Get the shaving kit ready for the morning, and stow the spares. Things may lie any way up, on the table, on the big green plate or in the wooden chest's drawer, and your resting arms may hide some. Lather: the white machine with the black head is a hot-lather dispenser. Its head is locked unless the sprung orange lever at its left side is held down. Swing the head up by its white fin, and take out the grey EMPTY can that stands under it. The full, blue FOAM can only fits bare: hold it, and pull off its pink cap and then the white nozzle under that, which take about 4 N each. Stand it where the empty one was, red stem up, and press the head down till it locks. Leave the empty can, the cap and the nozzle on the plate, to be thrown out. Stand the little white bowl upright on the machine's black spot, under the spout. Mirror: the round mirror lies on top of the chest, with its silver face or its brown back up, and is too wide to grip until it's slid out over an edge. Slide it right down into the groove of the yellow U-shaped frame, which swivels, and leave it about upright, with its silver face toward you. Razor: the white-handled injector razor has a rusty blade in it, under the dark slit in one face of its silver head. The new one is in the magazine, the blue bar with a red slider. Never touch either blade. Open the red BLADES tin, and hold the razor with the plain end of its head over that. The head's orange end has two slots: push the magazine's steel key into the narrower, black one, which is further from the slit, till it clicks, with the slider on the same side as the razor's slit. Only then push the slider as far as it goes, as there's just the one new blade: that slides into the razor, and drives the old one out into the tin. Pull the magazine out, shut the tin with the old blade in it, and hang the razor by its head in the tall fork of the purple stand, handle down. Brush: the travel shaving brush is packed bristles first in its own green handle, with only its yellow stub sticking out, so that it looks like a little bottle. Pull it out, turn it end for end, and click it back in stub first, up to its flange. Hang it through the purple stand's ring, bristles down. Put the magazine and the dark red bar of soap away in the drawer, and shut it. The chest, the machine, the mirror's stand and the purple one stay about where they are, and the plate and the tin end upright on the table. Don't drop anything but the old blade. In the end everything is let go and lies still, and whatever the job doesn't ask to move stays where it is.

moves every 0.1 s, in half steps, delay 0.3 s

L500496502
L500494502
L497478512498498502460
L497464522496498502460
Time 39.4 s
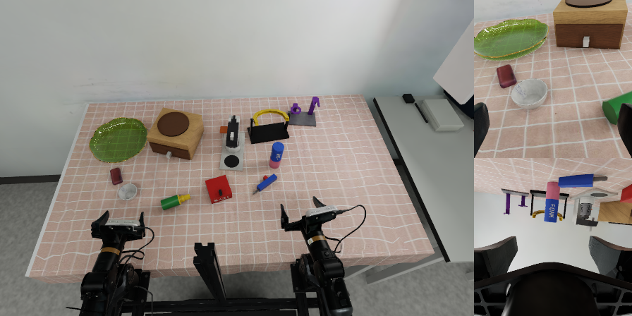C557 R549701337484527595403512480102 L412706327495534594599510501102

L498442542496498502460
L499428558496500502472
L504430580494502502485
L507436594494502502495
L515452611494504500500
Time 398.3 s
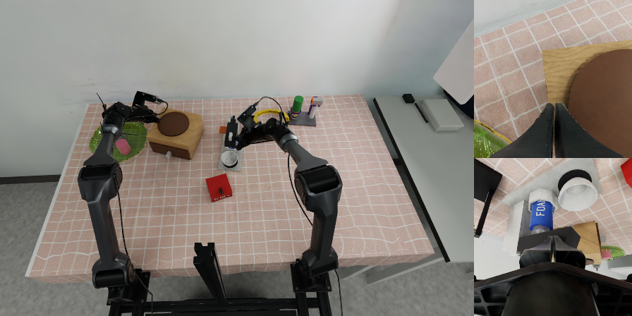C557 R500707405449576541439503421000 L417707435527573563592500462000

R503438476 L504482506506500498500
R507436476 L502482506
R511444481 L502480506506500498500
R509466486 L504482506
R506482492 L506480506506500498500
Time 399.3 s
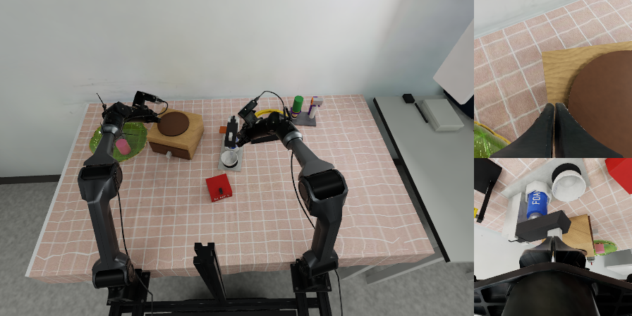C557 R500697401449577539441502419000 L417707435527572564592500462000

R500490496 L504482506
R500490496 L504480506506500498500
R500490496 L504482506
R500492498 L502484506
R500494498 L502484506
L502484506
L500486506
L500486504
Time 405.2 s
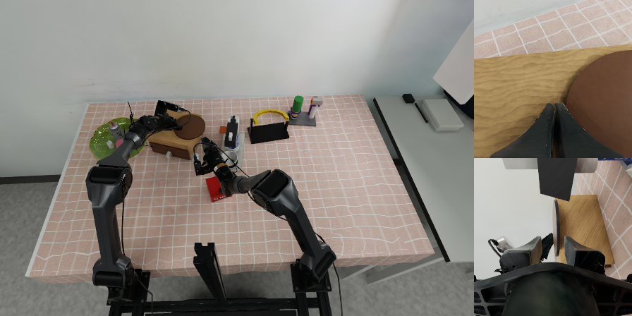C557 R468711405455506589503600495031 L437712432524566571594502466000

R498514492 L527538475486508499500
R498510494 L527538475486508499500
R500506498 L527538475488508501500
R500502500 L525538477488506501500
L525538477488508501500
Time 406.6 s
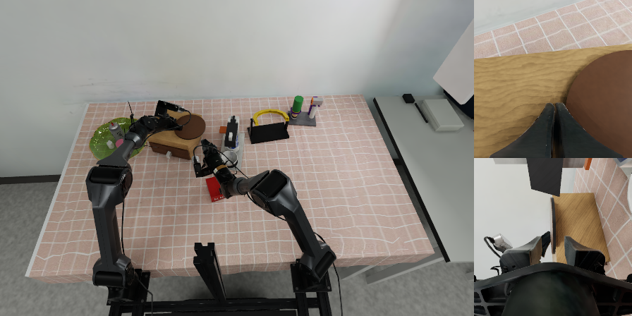C557 R467713403454506589503600495031 L437712432524566571594502466000

L525538477488508501500
L525538477486508499500
L523538477486506499500
L521536477486506499500
L519532479488506499500
L511522483488508501500
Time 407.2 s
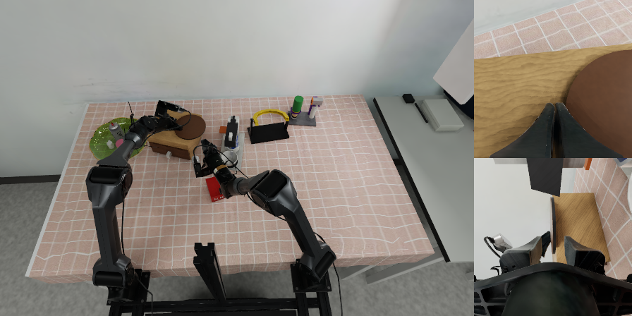C557 R467713403454506589503600495031 L437712432525566571594502465000

R500500502 L503510484488508501500
R493500512 L497492486488506501500
R489500521 L490476492490504500500
R484496539 L488460493492502498500
R480496551 L488448491494502498500
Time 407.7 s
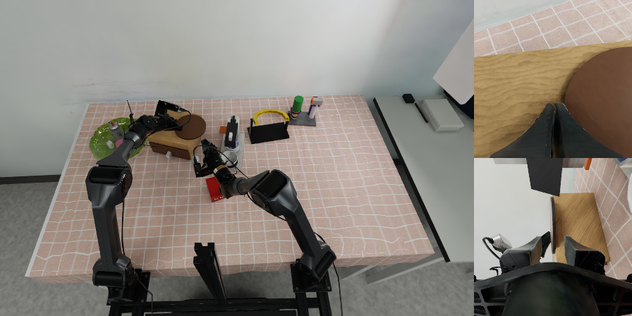C557 R467713403454506589503600495031 L437712431526568569593501463000

R479498555 L485458469487498485500
R479500555 L487468447479496475500
R482502547 L494482418470496455500
R484502539 L499496394463494438500
R489500529 L508482380466492420500
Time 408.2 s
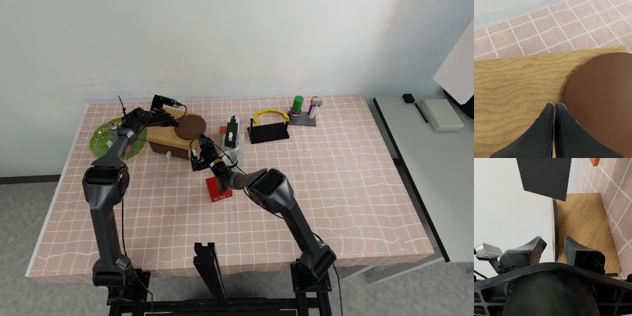C557 R463712411454505589502600496031 L436705429530571564593495462000

R491500524 L512462376470490408500
R495500516 L509430392485486403500
R499498512 L503406406497480402500
R502498508 L497412434506482422500
R502498508 L492424456509484442500
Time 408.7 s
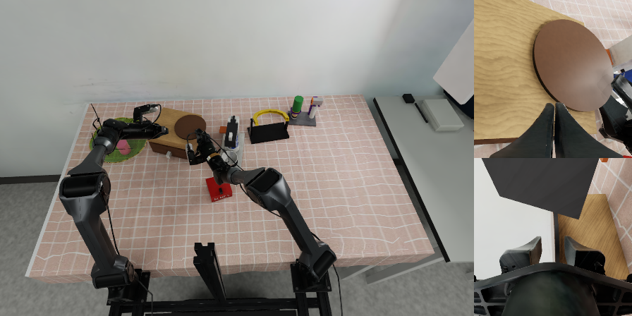C557 R460713417454505589502600495031 L433700408557562553580445478000

R502498508500500498468 L497454476508492468500
R502498506500500498468 L505474484505500484500
R502498506500500498483 L509488488502504492500
R502498506500500498494 L508492490502504496500
R502498506500500498494 L508494490
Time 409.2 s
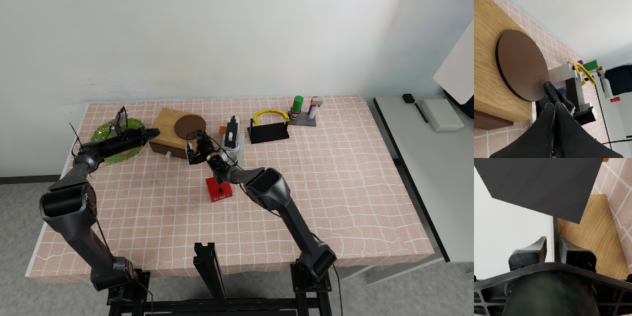C557 R460713418454505588503600495012 L430687398569533564552416487000

R502498506500500498494 L508494490
R502500506 L508494490
R502500504 L508494490
R502498504 L508494490
R502498504 L506496492
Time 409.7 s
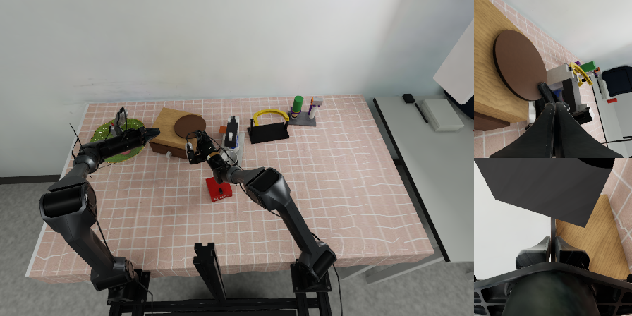C557 R460713418453505588503600496006 L430686398570532564551415487000

R504486504 L506496494
R504474504 L506496494
R504452498 L506496494
R506432492500498498494 L506496494
R513414471500496496494 L506496494
R518400455504494496494 L504496494
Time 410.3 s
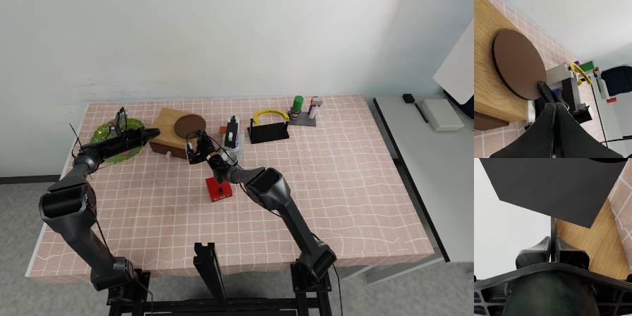C557 R460712418453506588504600496006 L431686398570532564551415486000

R529394429506490494494 L502498496
R532396409508486490494
R551406400506488490494
R567412399506490490494
R603432433500502498494
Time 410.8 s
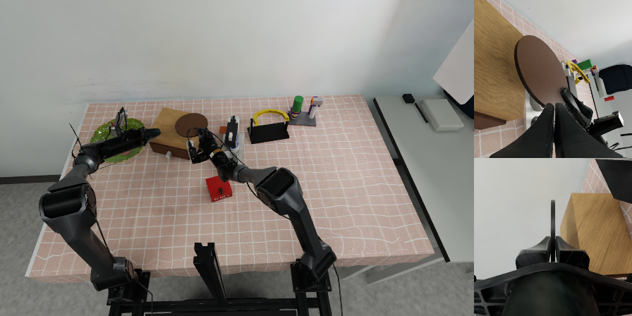C557 R464700409450510586509599494006 L431686397571531563550415485000

R632448466496512506494
R664466504491526516494
R683476521487534521494
R687482515487538525494
R690484505487540527494
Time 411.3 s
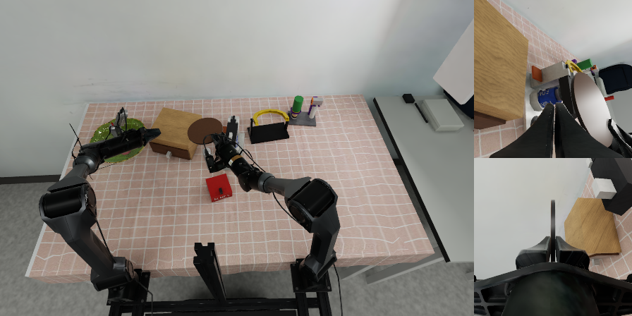C557 R483689394450513586513599492006 L431686397571531563550415485000

R680494497487538523494
R672504494487538519494
R643524515486530501494
R621540534485524485494
R588546548485514473494
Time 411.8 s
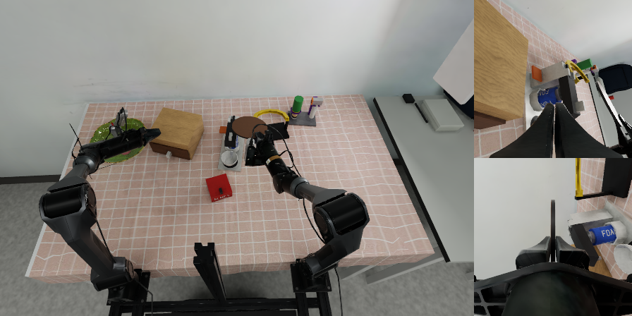C557 R522690396473519595494598479006 L431686397571531563550415485000

R567552555486506467494
R544536544489502473494
R530518534495500480494
R517500521499500488494
R509490514502500494494
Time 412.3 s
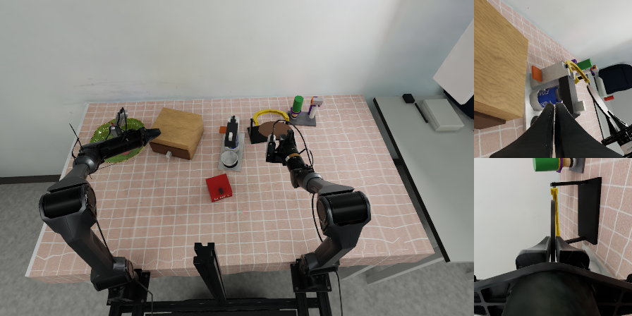C557 R543701402489533594501595467006 L431686397571531563550415485000

R506486508
R504486508
R504486508
R506486508
R506486508
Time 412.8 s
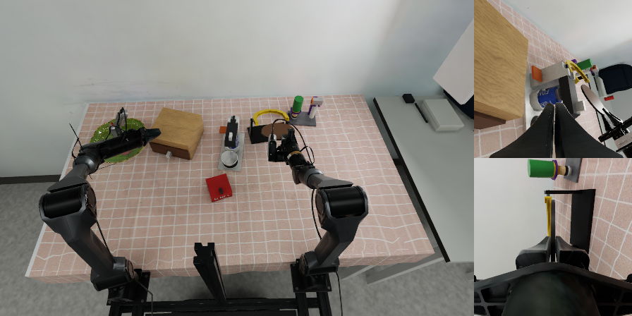C557 R546704405490536593507593464006 L431686397571531563550415485000

R506486508
R504486508
R504486508
R504488506
R504488506
R504490506
R504490506
R504490504
R504488504
R504490504
R504490504
R502488504
R502490504
R502490504
R502490504
R502488504
R502490504
R502490504
R502490504
R502490504
R502490504
R502490504
R502492504
R502494502
R502496502
hold
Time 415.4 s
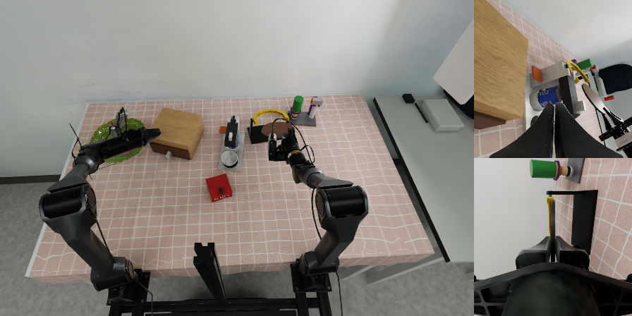C557 R546703405491535593508594465006 L431686397571531563550415485000

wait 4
R500500504
R496502510
R493504516
R491510520502500500494
R487512519
R487510517
R487504513
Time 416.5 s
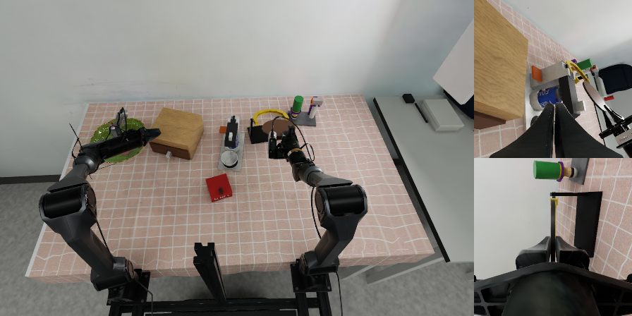C557 R546702408491534594508594467006 L431686397571531563550415485000

R490500508
R492500504
R492500502
R492498502
R494498502
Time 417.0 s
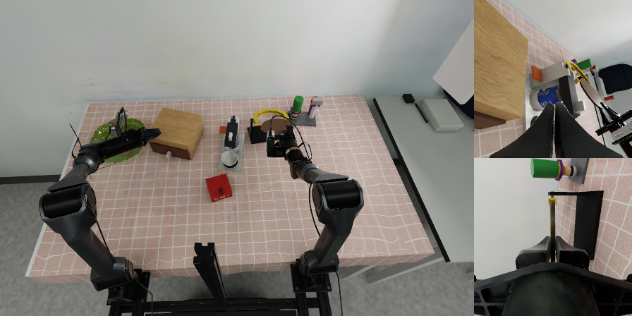C557 R545704410491534594508594466006 L431686397571531563550415485000

R494498502
R492500502
R494500502
R492500500
R492498500
R494498500
R494498500
R492500500
R494498500
R494498500
R494500500
R494500500
R494498500
R494500500
R494500500
R494498500
R494498500
R494500500
R494500500
R494500500
R494500500
R494500500
R494500500
R494502500
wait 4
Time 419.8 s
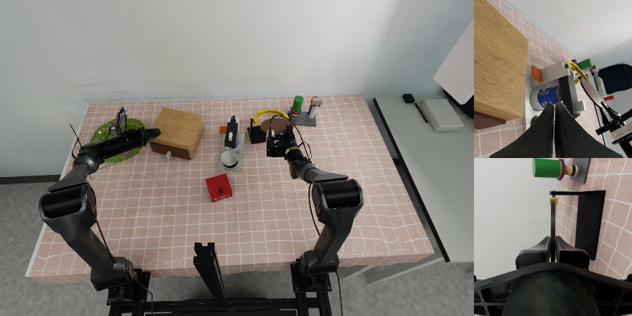C557 R545704411491533594508594467006 L431686397571531563550415485000

hold
hold
hold
hold
hold
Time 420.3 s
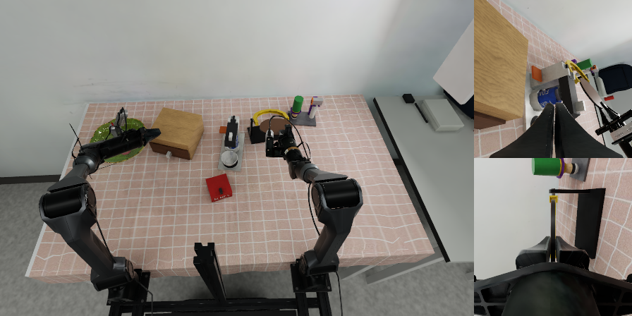C557 R544704411491533594508594467006 L431686397571531563550415485000

R500500502
R500502506
R498502510
R497502516
R495502518
R495502520
R495502520
R495502520
R495502518
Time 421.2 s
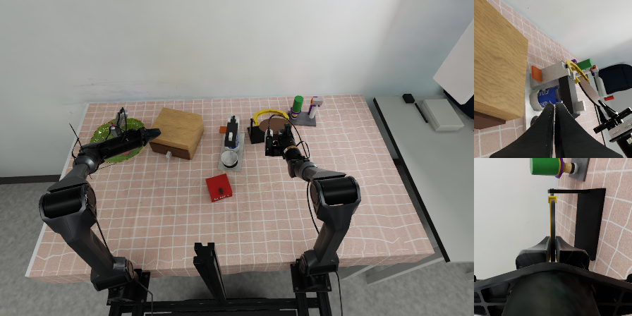C557 R544706413491534594508594467006 L431686397571531563550415485000

R497500514
R498500510
R498498508
R498498504
hold
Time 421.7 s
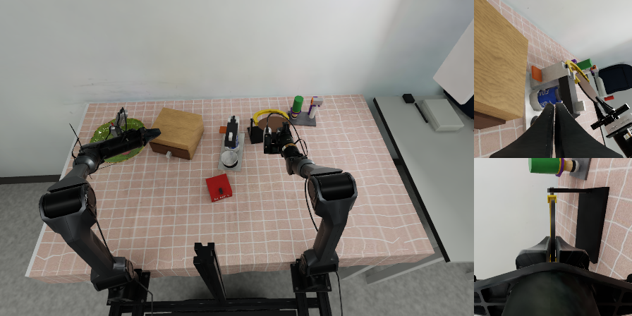C557 R543707416491534594508594467006 L431686397571531563550415485000

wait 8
R500500502
R500500504
R499504512
R497506516
R497506522
R497508526
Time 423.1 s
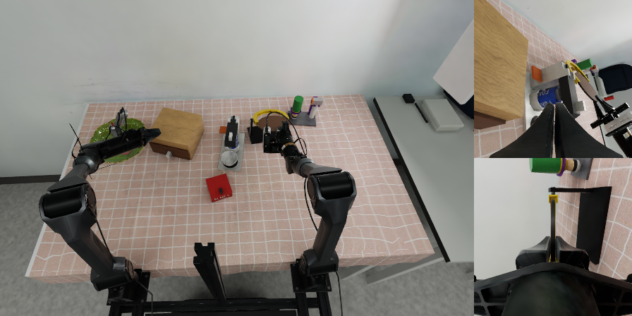C557 R542707417491533594508594467006 L431686397571531563550415485000

R497508526
R497508524
R497506518
R497504514
R500502508
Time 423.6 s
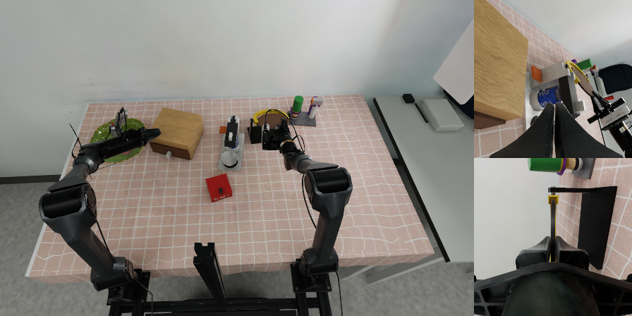C557 R542708422491534594508594467006 L431686397571531563550415485000

hold
hold
hold
hold
hold
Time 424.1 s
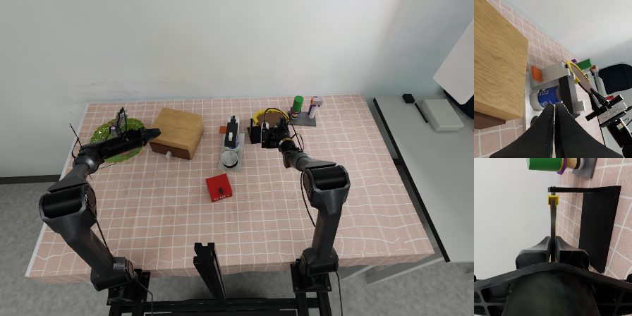C557 R541709424491534594508594467006 L431686397571531563550415485000

R500500500
R500502504
R500502508
R497504512
R497504512
R497504512
R497504514
R497504514
R497504512
R498502508
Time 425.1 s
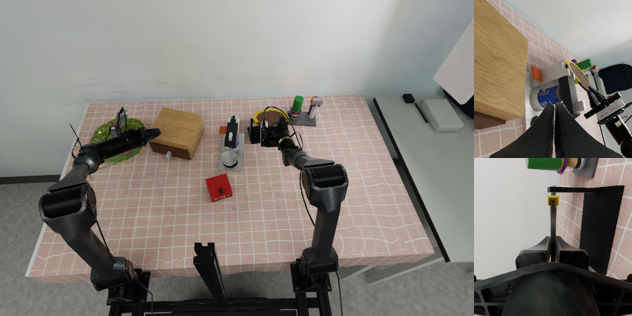C557 R541710426491534594508594467006 L431686397571531563550415485000

R498502506
hold
hold
hold
hold
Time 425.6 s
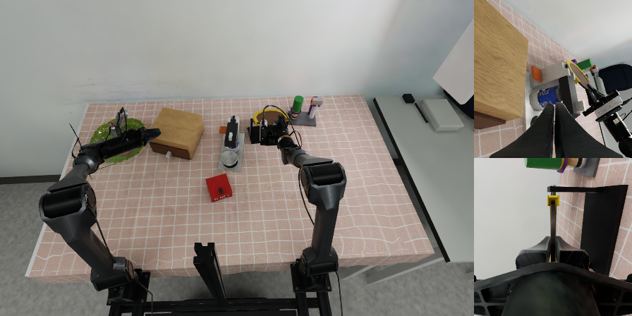C557 R541711428491534594508594467006 L431686397571531563550415485000

L508498492500504502500
L517494485498506504500
R500500502500500498540 L540488454495514516540
R500500504500500498540 L564486425493522524540
R500504504500500498530 L579486390490528540539
R498512502498500500510 L578488370490530550519
R498512500 L559492353495526560506
R498506500 L539494346499522566500
